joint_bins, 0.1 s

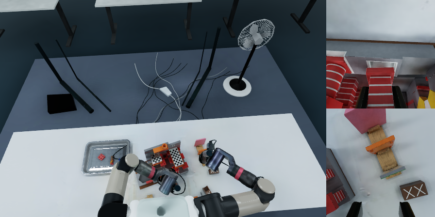R joints -24 -77 18 -125 -53 70 -26, 342 -317 167, 34 0 -94, -23 -97 -8, 46. L joints -98 16 -103 -99 41 80 130, 301 -42 75, 48 4 -88, -25 96 -10, 26. Camera -96 -14 1426, 57 -3 -82, -8 -100 -2

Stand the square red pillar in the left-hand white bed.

128 128 128 128 128 128 128 245 134 129 133 129 122 132 134 0
